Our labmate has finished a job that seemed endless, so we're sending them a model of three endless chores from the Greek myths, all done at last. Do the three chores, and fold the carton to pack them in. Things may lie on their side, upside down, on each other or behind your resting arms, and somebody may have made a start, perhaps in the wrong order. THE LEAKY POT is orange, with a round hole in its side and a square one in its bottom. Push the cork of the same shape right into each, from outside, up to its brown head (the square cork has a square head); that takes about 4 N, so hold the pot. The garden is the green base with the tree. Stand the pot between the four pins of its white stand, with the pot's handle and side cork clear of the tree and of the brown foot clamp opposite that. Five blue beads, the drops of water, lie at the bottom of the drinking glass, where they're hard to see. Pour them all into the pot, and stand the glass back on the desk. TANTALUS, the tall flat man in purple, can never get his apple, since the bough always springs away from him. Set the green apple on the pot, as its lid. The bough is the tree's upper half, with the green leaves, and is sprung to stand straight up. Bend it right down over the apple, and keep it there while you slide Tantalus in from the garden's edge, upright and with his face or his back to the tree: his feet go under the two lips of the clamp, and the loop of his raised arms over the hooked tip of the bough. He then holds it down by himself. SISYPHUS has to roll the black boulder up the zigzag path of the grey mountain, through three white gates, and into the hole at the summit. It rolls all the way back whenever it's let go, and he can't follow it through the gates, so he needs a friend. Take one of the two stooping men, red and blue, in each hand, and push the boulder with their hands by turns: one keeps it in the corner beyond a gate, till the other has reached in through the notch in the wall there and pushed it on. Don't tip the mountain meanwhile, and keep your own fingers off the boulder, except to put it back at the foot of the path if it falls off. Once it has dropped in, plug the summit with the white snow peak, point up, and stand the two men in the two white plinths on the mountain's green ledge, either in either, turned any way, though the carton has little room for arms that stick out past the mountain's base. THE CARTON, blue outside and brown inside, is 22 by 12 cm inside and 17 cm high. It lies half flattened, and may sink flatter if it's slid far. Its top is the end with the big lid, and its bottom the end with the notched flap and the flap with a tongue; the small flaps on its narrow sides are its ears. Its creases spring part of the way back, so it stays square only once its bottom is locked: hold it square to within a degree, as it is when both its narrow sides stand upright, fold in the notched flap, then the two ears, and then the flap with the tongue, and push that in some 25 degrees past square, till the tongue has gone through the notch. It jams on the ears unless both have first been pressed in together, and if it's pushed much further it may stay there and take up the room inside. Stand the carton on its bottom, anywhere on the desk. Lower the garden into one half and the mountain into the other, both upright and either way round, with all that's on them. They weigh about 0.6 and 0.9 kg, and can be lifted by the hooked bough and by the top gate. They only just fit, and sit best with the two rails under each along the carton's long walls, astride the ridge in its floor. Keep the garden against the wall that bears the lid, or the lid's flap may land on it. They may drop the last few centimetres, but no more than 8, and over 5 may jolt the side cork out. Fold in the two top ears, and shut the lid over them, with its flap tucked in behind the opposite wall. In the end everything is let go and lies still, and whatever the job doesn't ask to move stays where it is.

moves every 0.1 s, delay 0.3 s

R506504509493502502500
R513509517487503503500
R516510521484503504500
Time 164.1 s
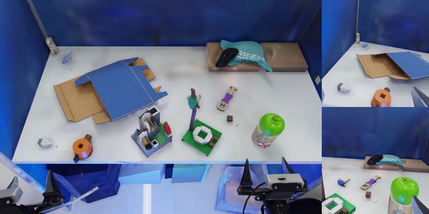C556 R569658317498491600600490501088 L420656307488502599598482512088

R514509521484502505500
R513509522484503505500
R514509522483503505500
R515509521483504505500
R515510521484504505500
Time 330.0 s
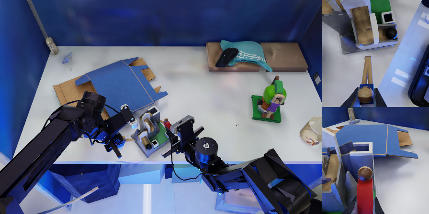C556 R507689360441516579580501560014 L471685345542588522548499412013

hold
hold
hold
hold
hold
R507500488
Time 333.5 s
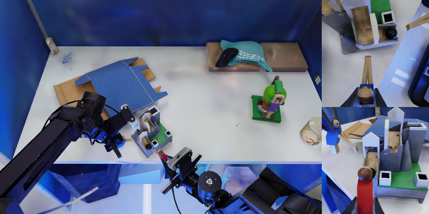C556 R502692333431515571572499570014 L471685345542588522548499412014

R497501502 L505501503499499501490
R495502504 L510501506499499503490
R495502506 L507502504
R496501505 L501502501
R496500506 L498501500
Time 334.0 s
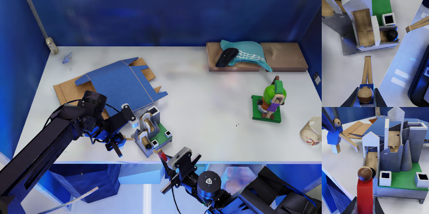C556 R501692333431515571572499570014 L472685346542588522548499412014

R495501506 L498501501
R494501506 L498501501
R494500507 L498501501
R494500508 L498501501
R494500508
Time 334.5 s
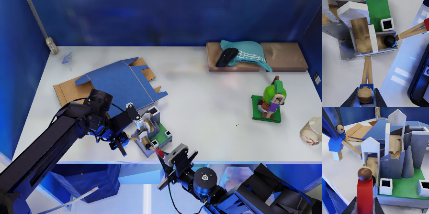C556 R499691336431514571572499570014 L474686346541589521548499412014

R494501507
R494500507
R495500507
R495500507
R496501505
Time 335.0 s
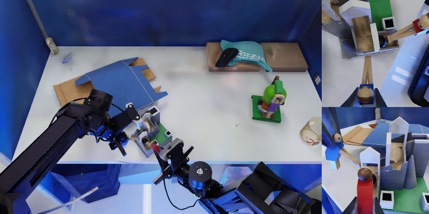C556 R496690339431514571571499570014 L474686346540589521549499413014

R496500505
R496499505
R496499505
R498501503
R499502501
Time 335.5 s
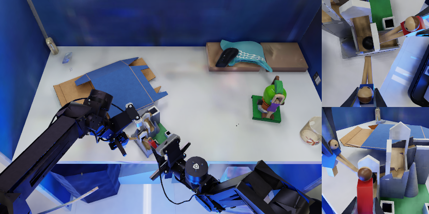C556 R493689343431514571571499570014 L473686346540589522549499413014

R499502501
hold
hold
hold
hold
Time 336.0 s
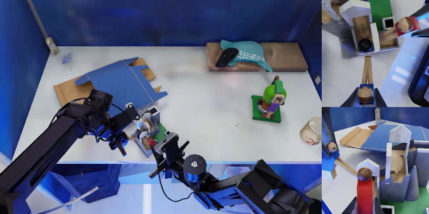C556 R493688344431514571571499570014 L473686346540589522549499413014

hold
hold
hold
hold
hold
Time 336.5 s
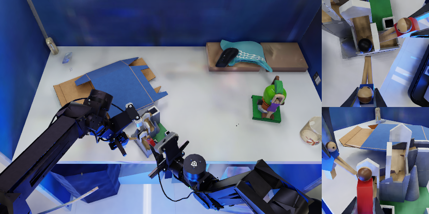C556 R493689344431515571571499570014 L473686346540589522549499413014

L502499502
L504499503
L505499504
L506499504
L508497504
L510495505
L511494506
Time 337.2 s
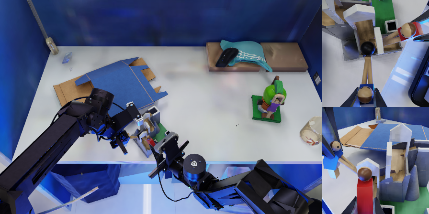C556 R493689344431515571571499570014 L474686348540589522549499413014

L512493506
R502498496 L513493506
R504498493 L514493505
R508496491 L511494504
R510493490 L510495504
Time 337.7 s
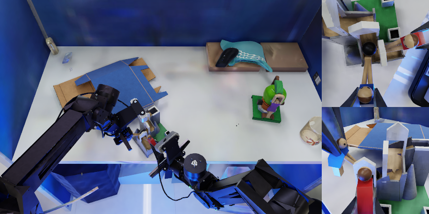C556 R493689344431516571572499569014 L476685350538590521550500413014

R511488496 L510495504
R511485502 L510495504
R514492507 L507496502
R515499508 L503497500
R513502508 L501499499
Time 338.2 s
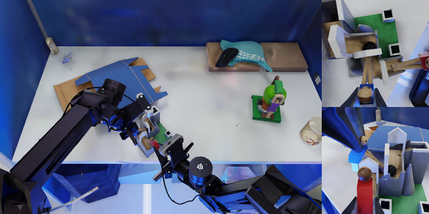C556 R496685341430514570571500571014 L482683353539589522549500413014

R508501504 L501499499
R506501504 L501499499
R506501505 L501499499
R507501506
R506502505 L501499499
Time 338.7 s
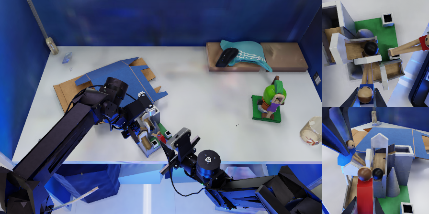C556 R501684345431515570571500570014 L483682354539589522549500413014

R502504505 L501499499
R498505506 L501499499
R498504504
R500503502
R501503500
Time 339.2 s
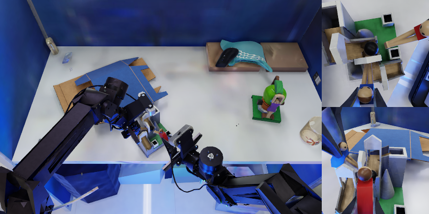C556 R502683347430514570571500570014 L483682354539589522549500413014

R502503500
R502503500
R501503500
R501503500
R502503500
R502502500
R501503500
R501503500
R501502500
R502502500
R502502500
R501502500
R501502500
R501502500
R502502500
R502502500
hold
R501502500
R501502500
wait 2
R501502500
R500502502
R498502504
R496500506
R496499507
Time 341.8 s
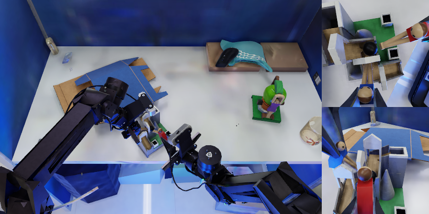C556 R502684348430515570571500570014 L483682354540589521549499413014

R496499507
R495498508
R494497508
R494497508
R495497508 L497500498
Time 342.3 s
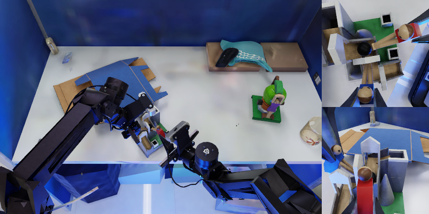C556 R500684351431515570571500570014 L483682354540589521549499413014

R495497508 L494499496
R495497508 L490497495
R495497508 L487496495
R495497508 L487492499
R495497508 L489488503
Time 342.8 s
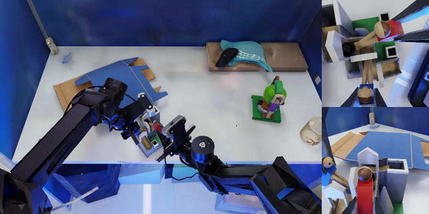C556 R498682354431515570571500570014 L482682352540589521549499413014

R497499505 L490492508
R499500503 L490500510
L490506509
L494505505
L496504505
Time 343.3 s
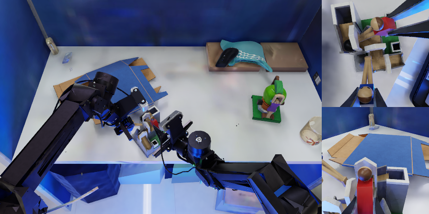C556 R496681357431515570571500570014 L478676354541588523549500413014

L497505506
L496505506
L496505505
L500505504
L503506503
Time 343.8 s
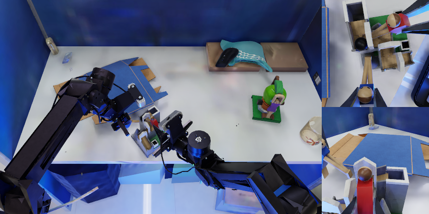C556 R496681358431515571571500570014 L476676358540589523549500413014

L502506502
L500505500
L500505499
L500505499
L500504499
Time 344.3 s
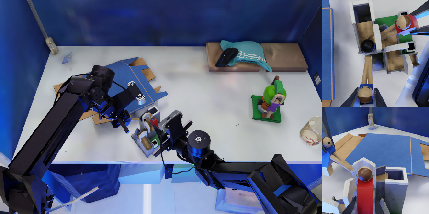C556 R496681358431515571572500570014 L475677360540589523549500413014

L500504499
L499505499
L499505499
L499505499
L499505499
L499505499
L499504499
L499503500
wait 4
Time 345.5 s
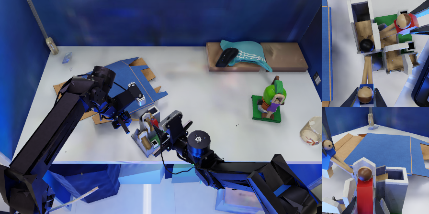C556 R496681358431515571572500570014 L476678360540589522549499413014

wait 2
L502500501
L504500503
L506500504
L507500503500500499490
L507498503
L507496505501499498490
L508496504
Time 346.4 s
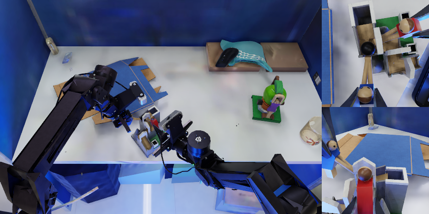C556 R496681358431515571572500570014 L477678361540589522549499413014

L510496505501500497490
R501498497 L512495506501500497490
R503498495 L513495506501500496490
R506498491 L512495505501500496490
R508496489 L509496505
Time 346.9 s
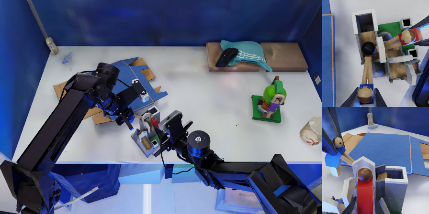C556 R496681358431516571572500570014 L479677363541589522549499413014

R509495488 L509496505
R508494490 L508496503501500498490
R506495492 L507497502
R504497495 L504498502
R504498495 L503499500
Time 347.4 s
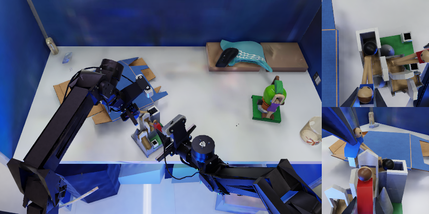C556 R498681354431516571572500570014 L482676366543587524549499413014

R505497494
R505496493
R505496493 L501500500500500498490
R504497496
R502498498 L501497501
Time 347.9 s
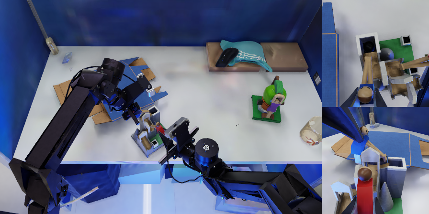C556 R500680351431516571571500570014 L484675366544586524549500413014

L501495501
R502500499 L500496501
R502500499 L500496501
L500496501
L500496501
R501499500 L500496501
L500496500
L500496500
L500496501
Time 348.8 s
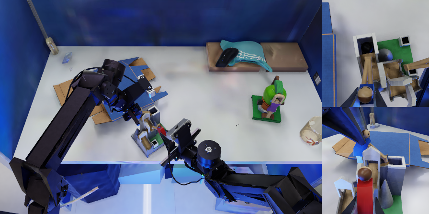C556 R501679349431515571571500570014 L484676366545586523548498412014

L500495501
L500495501
L500495501
L500495501
L500495501
L500496501
L500497500
L500497500
L500497500
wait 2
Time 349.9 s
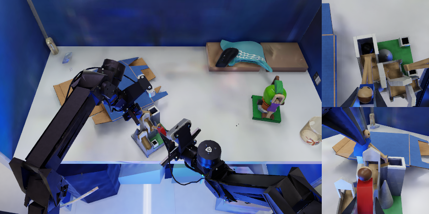C556 R501679349431515571571500570014 L484676366546586524548498412014

R508502501501502500490 L487498492
R515504502501503500490 L475497484
R513502502 L479496489
R510503508500504500490 L479497489
R510506513500507500490 L475500483
R508507511500506500490 L481499487
R506508514500506500490 L488498483502498502490
